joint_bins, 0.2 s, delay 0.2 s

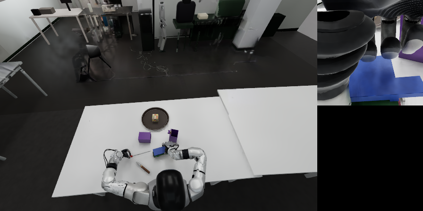R joints -72 -37 90 -18 45 65 -23, 306 -10 52, -11 25 -96, -98 -18 6, 51, tips -10 -71 134, -11 -135 132, 4 -79 86, 19 -84 84, 33 -87 74. L joints -43 80 -75 16 -34 7 -28, 274 260 40, -33 -57 -75, 85 17 -50, 13, tips -10 82 132, -12 108 132, -1 79 85, 14 83 83, 28 83 77. Camera -73 42 1062, 64 -2 -77, -6 -100 -2

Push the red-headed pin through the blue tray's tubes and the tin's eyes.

128 128 128 128 128 128 128 15 128 128 128 128 128 128 128 128 128 128 128 128 128 128 128 128 128 128 127 128 128 128 0 128 128 128 128 128 128 128 128 128 128 128 128 128 128 128
